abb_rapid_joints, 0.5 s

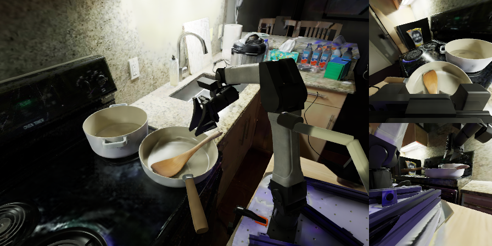R joints -37 113 92 -86 -69 -96, 346 -80 186, 48 81 -34, 80 -56 -20, 44. Camera 65 471 629, 42 -72 -55, -86 -51 0
MoveAbsJ [-36.9,112.6,91.7,-85.9,-69.2,-95.7], vmax, fine, tool0;
g_MoveTo 44.5;

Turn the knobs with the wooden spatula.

MoveAbsJ [-37.0,112.6,91.3,-85.6,-69.2,-95.7], vmax, fine, tool0;
g_MoveTo 44.1;
